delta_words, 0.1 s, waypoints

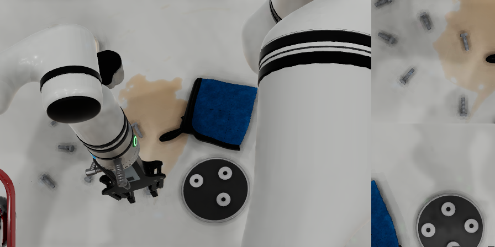R 35 801 317, 1 100 0, 78 0 -63, 34. L -191 808 288, 0 100 0, 97 0 23, 28. Camera 871, -14 89 43, 99 15 0

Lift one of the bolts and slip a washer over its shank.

R right 9 down 11 away 5 tipaway 0 close 1 L down 13 away 7 tipaway 0 close 1
